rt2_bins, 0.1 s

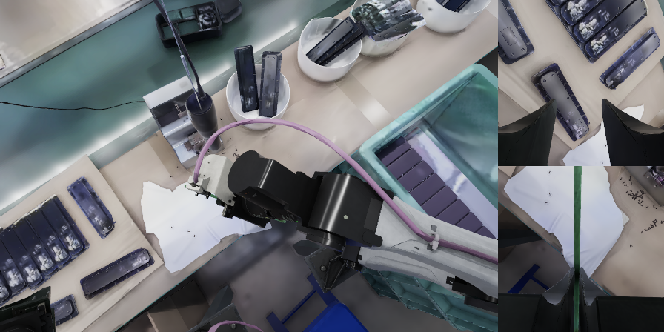R 226 -15 230, 44 49 -75, 70 -71 -5, 4. L 252 412 174, 59 34 -74, 79 -43 43, 46. Camera 153 0 759, 23 -13 -96, -50 -87 0

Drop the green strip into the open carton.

0 133 149 126 134 135 139 255 130 118 133 115 122 110 125
